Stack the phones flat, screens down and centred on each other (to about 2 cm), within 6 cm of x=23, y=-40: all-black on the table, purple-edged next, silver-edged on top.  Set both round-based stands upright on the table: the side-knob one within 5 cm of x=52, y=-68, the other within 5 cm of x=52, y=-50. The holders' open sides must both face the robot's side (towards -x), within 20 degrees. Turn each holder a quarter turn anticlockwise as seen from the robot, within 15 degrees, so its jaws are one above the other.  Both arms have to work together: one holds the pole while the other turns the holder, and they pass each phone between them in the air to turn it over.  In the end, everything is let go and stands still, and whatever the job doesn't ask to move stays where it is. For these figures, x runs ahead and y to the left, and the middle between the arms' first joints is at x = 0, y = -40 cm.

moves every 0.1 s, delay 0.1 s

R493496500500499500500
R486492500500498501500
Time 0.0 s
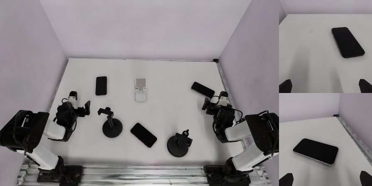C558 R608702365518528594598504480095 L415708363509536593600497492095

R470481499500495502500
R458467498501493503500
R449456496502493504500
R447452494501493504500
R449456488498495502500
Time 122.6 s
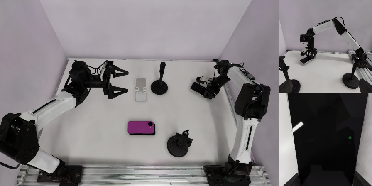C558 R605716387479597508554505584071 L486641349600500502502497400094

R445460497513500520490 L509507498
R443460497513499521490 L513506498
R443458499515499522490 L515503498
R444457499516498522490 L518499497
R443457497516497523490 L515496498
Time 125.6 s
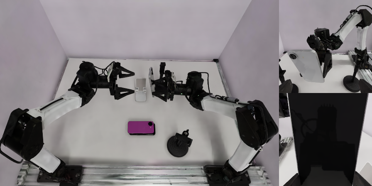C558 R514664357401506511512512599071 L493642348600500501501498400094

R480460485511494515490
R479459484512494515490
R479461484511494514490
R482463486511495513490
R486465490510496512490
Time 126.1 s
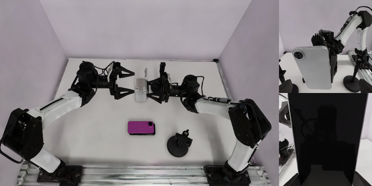C558 R508660353400497505505511599071 L493642348600500501501498400094

R488464492511497512490
R489464492511497511490
R489464491511497511490
R489465491510497511490
R489466492510498511490
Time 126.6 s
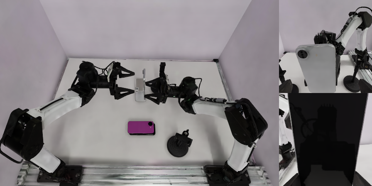C558 R505658350400492502502509600071 L493642348600500501501498400094

R491469494509498510490
R493470495509499509490
R495470497509500508490
R496470497509500508490
R496471497508500508490
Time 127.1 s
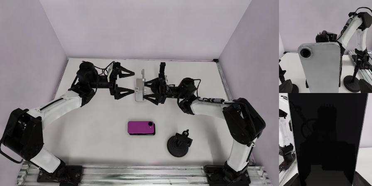C558 R504658350401490501500508600071 L493642348600500501501498400094

R496471497508500508490
R496471497508500508490
R496471497508500508490
R496472497508500507490
R496472497508500507490
R496472498508500507490
R496472497508500507490
R496472497508500507490
R496472497508500507490
R496472498508500507490
R496472498508500507490
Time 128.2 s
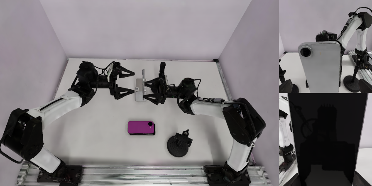C558 R504657349401489501500507600071 L493642348600500501501498400094

R496474498508500507490
R497479497507500506490
R497480497506500506490
R497481497506500505490
R498481498505500505490
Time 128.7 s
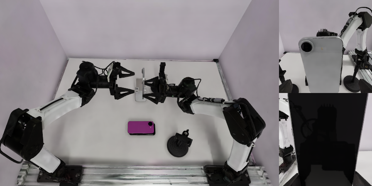C558 R504655349401487500499505600071 L493642348600500501501498400094

R498482498505500505490
R498482498505500505490
R498482498505500505490
R498482498505500505490
R498484499505500504490 L503500501
R498487499504500503490 L507499503499500500500
R500495500501500501490 L514499504498500499500
R501502500 L518502506496499499500
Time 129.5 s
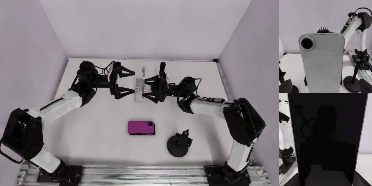C558 R503652349401485499499503600071 L494640348600499499499500400094

R501504500499501499490 L518507508494498500500
R501505501 L516508508494498500500
R501506501498500498490 L513505508495497500500
R501507501 L511504507496497500500
R501508501498500498490 L510504506496497500500
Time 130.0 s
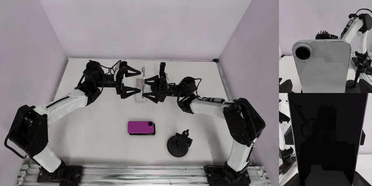C558 R503652349401485499499503600071 L501641349600498499499498400094

R501508501498500498490 L508505506496498501500
R501508501498500498490 L508506507495498501500
R502508501498500498490 L509506507495498501500
R501508501498500498490 L507507506495498501500
R501508501498500498490 L505508505495498501500
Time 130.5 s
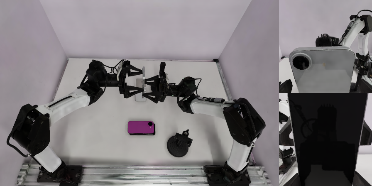C558 R503652349401485499499503600071 L504640349600498499499499400094

R501508500498500498490 L502508506495498502500
R501508501498500498490 L501508506495498501500
R501508501498500498490 L501508506495498501500
R501508501498500498490 L501508506495498502500
R501508500498500498490 L501508505496498502500
R501508500498500498490 L501509505496498502500
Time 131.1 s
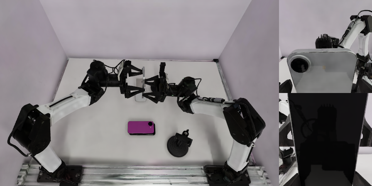C558 R503653349401486500499503600071 L504640349600497500500499400094

R501507500 L501509505496498502500
R501507500 L501509505496498502500
R501506500 L501509505496499502500
R501506500 L501509505496499502500
R501506500 L501509505496499502500
R501506500 L501508504496499501500
R501506500 L501507504496499501500
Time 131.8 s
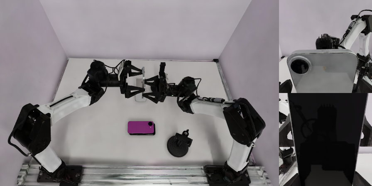C558 R503653349401486500499504600071 L504640349600498500500498400094

R501506499 L500507504496499501500
R501506499 L500507504496499501500
R501505499 L500507504496499501500
R501505499 L500507504496499501500
R501505499 L500507504496499501500
R500505499 L500506503497499501500
R500505499 L500504503
R501505499 L500503501
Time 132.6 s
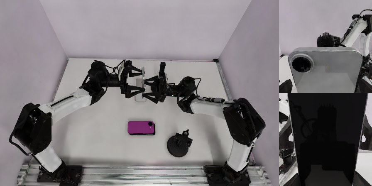C558 R503653349401486499499504600071 L504641350600498500500496400094

R500504499 L499502501
R501504499 L499502501
R500504499 L499502501499500501460
R500504499 L499502501499500501460
R500504499 L499502501499500501460
R501504498 L499502501499499501460
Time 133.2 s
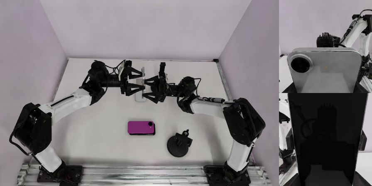C558 R503653349401487500499505600071 L504641350600498500500496400071

R501504498 L499502501499499501460
R501504498 L499502501499499501460
R500504498 L499502501
R501504498 L499502501
R501504498 L499502501
R501504498 L499502501
R500503498
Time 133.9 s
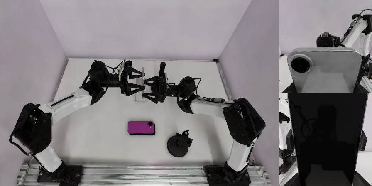C558 R503654349401487500499505600071 L504642350600499500500495400071

R500503498
R500502499
R500502499
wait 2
R500501499500500500524
R501501499500500500524
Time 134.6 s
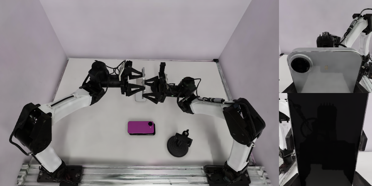C558 R503654349401487500499505600074 L504642350600499501501494400071

R501501499500500500520
L500495498502501498490
L500494497503502498490
L500494497503502498490
L500494497503502498490
R505500500 L500494496503502498490
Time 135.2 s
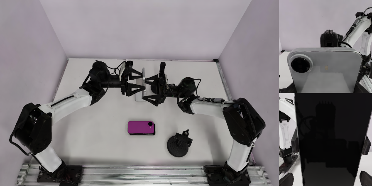C558 R503655349401487500499505600094 L504644351600501502503492400071

R511501500 L500494496503502498490
R522500500498501501500 L500494497503502498490
R532497500497503501500 L499494497503502498490
R538489499493507504500 L501499497503501500490
R539478495490509506500 L502504496503501503490
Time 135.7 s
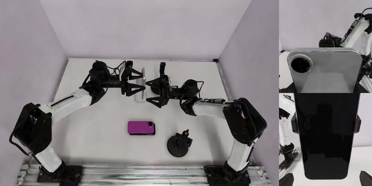C558 R511661350401490503502511599094 L504644351600501502503492400071

R536470493487512509500 L505518493503499510490
R535469496484514510500 L506530492504498516490
R535473500482517511500 L507537487504498522490
R537477503480518511500 L506538483505499525490
R538481504479519511500 L504533481506501526490
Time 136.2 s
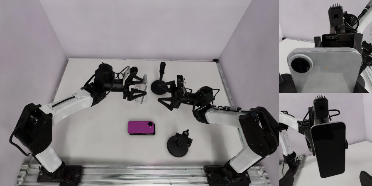C558 R524655346403485519514529595094 L506659349597522506508489401071

R538482505479519512500 L502526481507502526490
R538485505479519513500 L500521481507503526490
R538489505478519513500 L500522481506504527490
R538494505477519513500 L499525481504504527490
R539496506476519513500 L498529482502504528490
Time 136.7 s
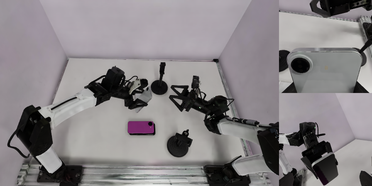C558 R537651344411481541527552581094 L507668343585553507510496401071

R539499506476519513500 L497536484500504529490
R540503506476519514500 L495538485499504530490
R540507505476518514500 L494537485499504530490
R540509505476518514500 L492534484499504530490
R540510504477518514500 L491533484498505530490
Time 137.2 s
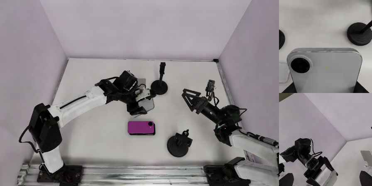C558 R551650342424480562531573561094 L506681338561579504510498400071

R538511503478517514500 L490532484498505530490
R531512504481514512500 L488533484498505530490
R525513506483512509500 L485533482498504530490
R516513508487508506500 L483531481498504530490
R510512507490506504500 L483529481498504530490
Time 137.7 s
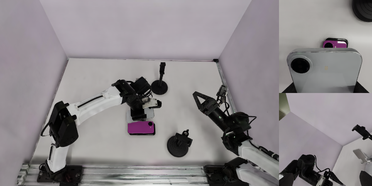C558 R561650342436483575528585544094 L504693333530595501507499400071

R507509506493504502500 L484528483498504528490
R505507505495503501500 L485527484498504525490
R504505504496503501500 L486520486498503519490
R504503504497503501500 L489516489498501514490
R504503504497503501500 L493512492498500509490
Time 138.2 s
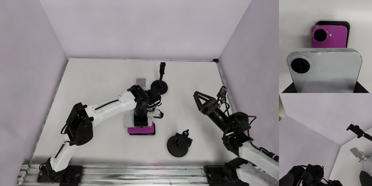C558 R562652342437485577528587540094 L502703329505600500502500400071

R504502503497502501500 L497511494498500506490
R503502503498502501500 L499512494498500505490
R503502503498502501500 L500512493498501504490
R503501502 L500509493498501503490
R503501503498502501500 L501509493498501503490
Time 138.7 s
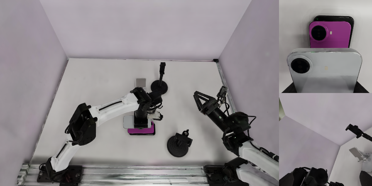C558 R562652343438486577529587539094 L502706329501600501502500400071

R503501503498502501500 L501511494497500503490
R503501503 L501513494497500503490
R503501502 L501512494497500502490
R503501503498502501500 L502508494
R503501502 L501505494
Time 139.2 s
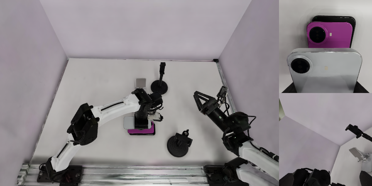C558 R562653343438486577529588539094 L502708330500600500502500400071

R503500502 L500505493498500502490
R503500502 L499505492497500502490
R503500502 L499505492497501502490
R502500502 L498505492497501502490
R503500502 L498505492497501502490
R502500502 L498505492497501502490
R502499501 L498505492497501503490
R502499501 L498505492497501503490
R502499501 L498505492497501503490
R502499501 L497505493497500502490
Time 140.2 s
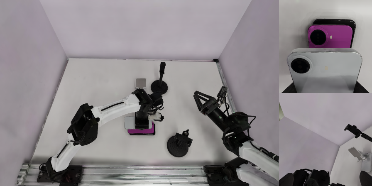C558 R562653343438487578529588538094 L503708329501600501502501400071

R502499501 L497505494497500502490
R502499501 L497504495498500502490
R502499501 L497504495498500503490
R502499501 L496504495498500503490
L497504495498500502490
L498503495
L498503496
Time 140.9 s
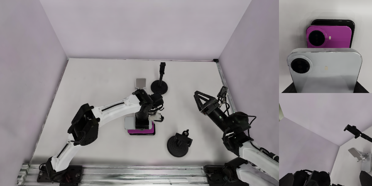C558 R563653343439487578529588537094 L503708329500600500502500400071

L497503495498500502490
L497503495497500502490
L497503495497500502490
L497503495498500502490
L497503496
L499505496
L501507495
L502509494498500502490
L504511493498500502490
L504510495
L506508496
L507507497
L508506498
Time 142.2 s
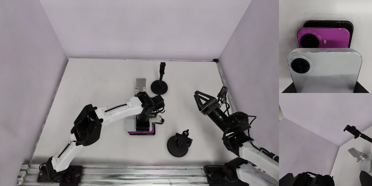C558 R563653343439487578529588537094 L503712327498600499502499400071

L509505498
L510505499
L510504499
L510505500
L509505500
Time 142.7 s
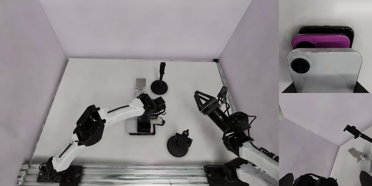C558 R563653343439487578529588537094 L505715327497600499502499400071

L508504500
L506505500
L506505500
L505505499
L503507499
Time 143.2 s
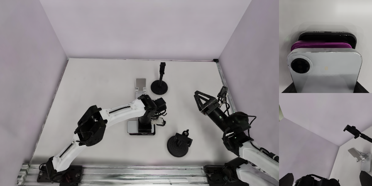C558 R563653343439487578529588537094 L507717327499600499502499400071

L501509498
L500511497
L499512496
L498513496
L498513496
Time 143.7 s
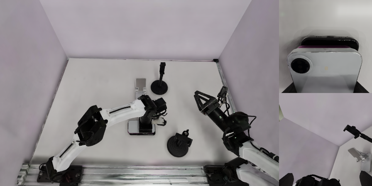C558 R563653343439487578529588537094 L507718328500600500502500400071

L498513496
L498513496
L498514496
L500500500500500500490
hold
hold
hold
hold
L500500500
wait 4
L500499500500500500524
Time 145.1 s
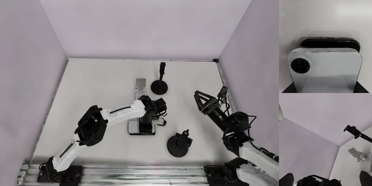C558 R563653343439487578529588537094 L507718328500600500502500400071

L500500500500500500524
L500500500500500500523
hold
hold
hold
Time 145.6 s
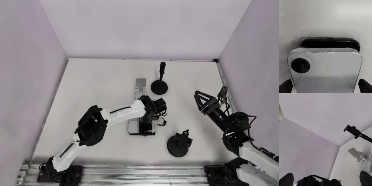C558 R563653343439487578529588537094 L508718328500600500502500400094

hold
L500494500
L500490500
L500478500
L502466500499501499500
L503459499497503495500
L503459497494505493500
L504466495491508488500
L510464494489511483500
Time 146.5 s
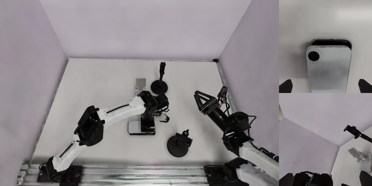C558 R563653343439487578529588537094 L511708328506600500499500400094

L516465496488512477500
L522463496488513474500
L529464494488514470500
L532468491487515469500
L533472490487515469500
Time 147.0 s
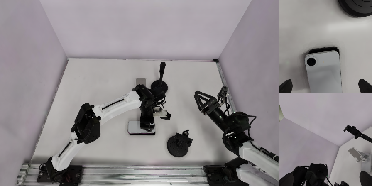C558 R563653343439487578529588537094 L517703328527595484487487402094

L531474489487515469500
L528476488486516470500
L526478487486516470500
L524478487486517469500
L521482486486517470500
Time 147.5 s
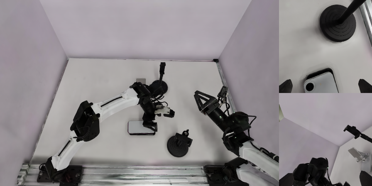C558 R563653343439487578529588537094 L526698325550580467468481407094

L519485486486517470500
L519486486486517470500
L518489486485516470500
L518490487485516470500
L517490488485515470468
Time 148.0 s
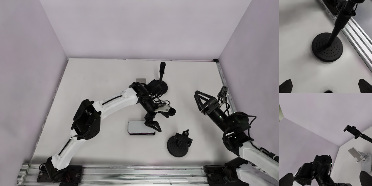C558 R563653343439487578529588537094 L532694322564558449448483416094

L517487489485514470468
L512488492488511476480
L509487493488511477500
L507489493489510479500
L507490493488510479500
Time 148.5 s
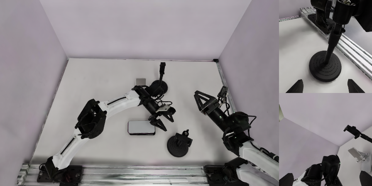C558 R563653343439487578529588537094 L538692319569536437436488424063

L504491495491508483500
L503492494489509483500
L502493492488511483500
L501496492488511485500
L499498493488510487500
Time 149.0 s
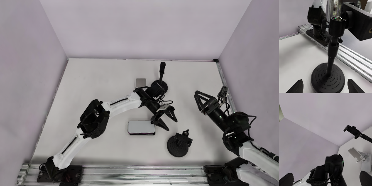C558 R563653343439487578529588537094 L541690319569519430429496429063

L498495494490509488500
L497491495492507490500
L496492495494506492500
L495494496494505495500
L495493496495505496500
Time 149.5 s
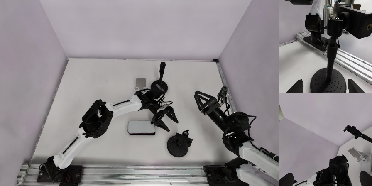C558 R563653343439487578529588537094 L542692318567511427427498432063

L495492496496505496500
L494493496496504496500
L494493496496504497500
L494494496496504497500
L494493496497504497500
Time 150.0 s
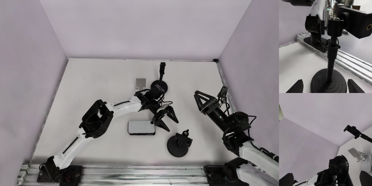C558 R563653343439487578529588537094 L542692318567509427426498432063

L494492495497504497500
L494492495497504497500
L494492495497504497500
L494492495497504497500
L493492495497504497500
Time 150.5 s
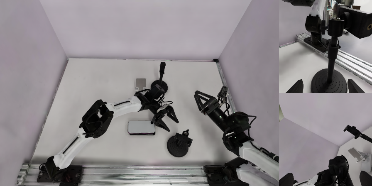C558 R563653343439487578529588537094 L542691318567509427427498432063

L493492495497504497500
L493492495497504497500
L494491495497504497500
L494491495497504497500
L494491495497504497500
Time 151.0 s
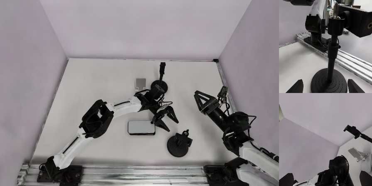C558 R563653343439487578529588537094 L542692318567509427427498432063

L493491495497504497500
L493491495497504497500
L493490495497505497500
L494489495497505497500
L494489495497505497500
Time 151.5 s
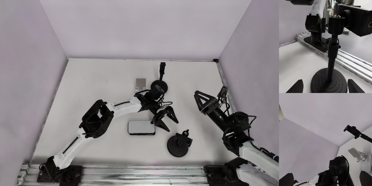C558 R563653343439487578529588537094 L542692318567509427427497432063

L494488496497504497500
L495488496498504496500
L495489496498504496500
L495489496498504496500
L495490495498504496500
L496490494498504496500
L498492491498504496500
